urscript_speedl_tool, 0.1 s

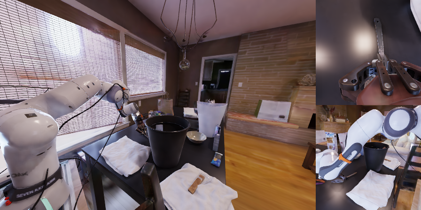R -120 490 879, 47 74 -48, -71 0 -70, 11. Camera 510, 0 22 98, 100 -1 0

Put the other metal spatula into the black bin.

speedl(in_tool([0.074, 0.004, -0.075, 0.00, 0.00, 0.00]), a=5)
rq_move(255)
